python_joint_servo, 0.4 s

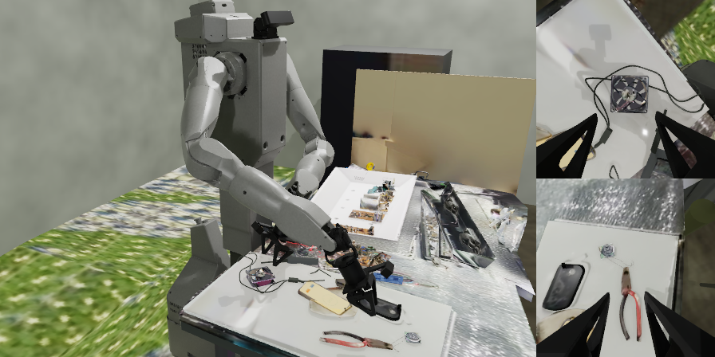R joints -51 -50 70 58 -66 -35 10, 748 -445 129, 52 13 -85, 25 -97 0, 51. L joints 36 -1 -78 -75 -23 33 67, 335 -324 93, -23 -36 -91, -84 54 0, 85. Torso joints -229. Base. Head 0 68. Camera 1116 -1491 888, -53 78 -34, 83 56 0
right.servo_j([-0.887, -0.878, 1.224, 1.008, -1.148, -0.609, 0.171])
right.gripper.move(0.051)
left.servo_j([0.622, -0.025, -1.356, -1.306, -0.398, 0.571, 1.165])
left.gripper.move(0.085)
torso.move(-0.229)
base.move(0.000, 0.000, 0.000)
head.move(0.000, 1.181)

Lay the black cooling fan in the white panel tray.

right.servo_j([-0.887, -0.879, 1.224, 1.008, -1.148, -0.609, 0.171])
right.gripper.move(0.052)
left.servo_j([0.620, -0.032, -1.359, -1.301, -0.401, 0.569, 1.164])
left.gripper.move(0.087)
